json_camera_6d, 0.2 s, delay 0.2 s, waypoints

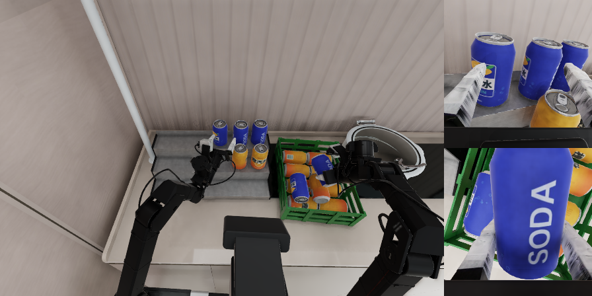R 391 100 753, -12 15 98, 97 -20 15, 66. L 4 -37 811, 37 -81 45, 89 18 -42, 90. Camera 843, -1 -67 -75
{"right": {"position": [0.391, 0.100, 0.753], "rotation": [-0.220, -0.968, 0.117, 0.968, -0.202, 0.151], "gripper": 0.066}, "left": {"position": [0.004, -0.037, 0.811], "rotation": [-0.256, -0.561, -0.787, 0.891, 0.178, -0.417], "gripper": 0.090}}

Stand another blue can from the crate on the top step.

{"right": {"position": [0.271, 0.038, 0.743], "rotation": [-0.415, -0.871, -0.264, 0.818, -0.484, 0.310], "gripper": 0.025}, "left": {"position": [0.084, 0.003, 0.735], "rotation": [-0.403, -0.880, -0.251, 0.505, 0.016, -0.863], "gripper": 0.090}}
